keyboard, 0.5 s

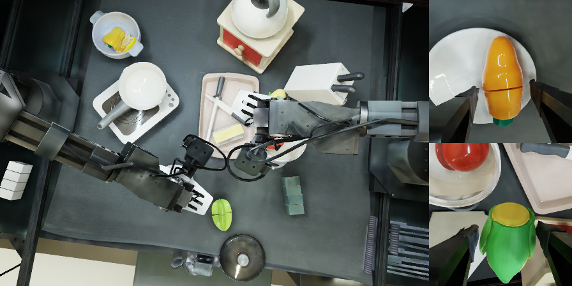R 124 583 138, 13 96 23, -89 1 46, 47. L -80 682 -32, -2 100 0, 87 1 -50, 42. Camera 709, 0 99 12, 100 0 0

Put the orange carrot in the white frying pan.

R> x6 L> a2 r24 w4 x21
